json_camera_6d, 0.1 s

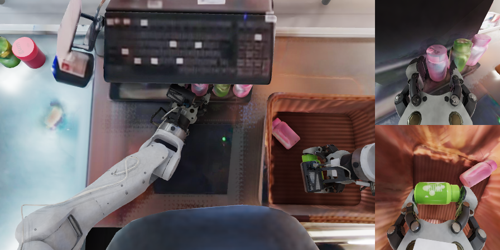R 322 121 877, -46 22 86, -12 -97 19, 97. L 36 -116 951, 45 -85 27, 89 44 -11, 58. Camera 958, 0 -24 -97
{"right": {"position": [0.322, 0.121, 0.877], "rotation": [-0.880, 0.012, -0.475, -0.116, -0.975, 0.190], "gripper": 0.097}, "left": {"position": [0.036, -0.116, 0.951], "rotation": [0.030, -0.290, -0.957, 0.891, 0.442, -0.106], "gripper": 0.058}}

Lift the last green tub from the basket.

{"right": {"position": [0.297, 0.095, 0.827], "rotation": [-0.839, 0.048, -0.543, -0.106, -0.991, 0.076], "gripper": 0.070}, "left": {"position": [0.025, -0.096, 0.942], "rotation": [0.029, -0.300, -0.953, 0.890, 0.441, -0.112], "gripper": 0.057}}
